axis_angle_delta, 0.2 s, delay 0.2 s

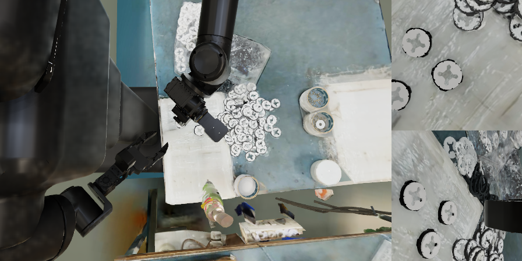R 115 -81 57, 60 61 -51, 71 -70 0, 52. L 225 -2 116, 0 0 -100, -71 -71 0, 49. Camera 245 -121 837, 0 9 -100, 100 0 0

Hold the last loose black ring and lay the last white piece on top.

right position: 0.4 -0.1 0.2; rotation: 0.20 -0.82 -0.54 0.6; gripper: 5.2
left position: 0.0 0.0 0.1; rotation: -0.52 -0.54 -0.66 0.1; gripper: 4.8
